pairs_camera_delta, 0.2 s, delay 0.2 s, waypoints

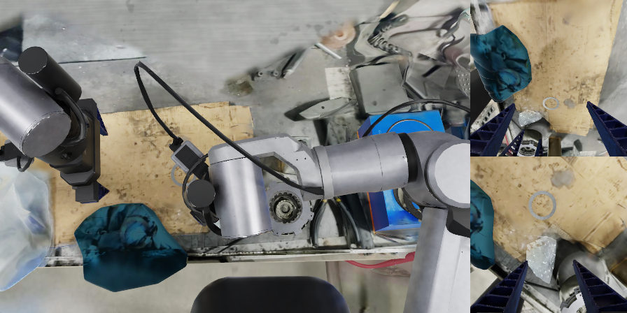R -31 70 879, -19 7 98, 69 -70 18, 66. L -231 9 815, 5 26 97, -9 -96 26, 103. Camera 944, 0 -27 -96

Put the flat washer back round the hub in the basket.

R: position x=-70 y=-34 z=+46 rotation rx=-7.6 ry=+10.4 rz=+11.0 grip=-1 | L: position x=-62 y=-11 z=-3 rotation rx=-0.6 ry=-3.1 rz=+0.1 grip=+1
